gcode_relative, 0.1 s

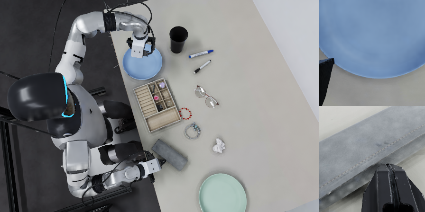R 256 -223 29, 84 8 -54, 9 -100 -1, 0. L 290 268 113, -1 1 -100, -91 41 1, 83. Camera 241 -213 913, 7 25 -97, 97 -26 0

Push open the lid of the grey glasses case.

T1 G91 G1 X0.7 Y0.2 Z1.6
T2 G91 G1 X0.0 Y0.0 Z0.0 A0.0 B0.0 C0.0 S83.0
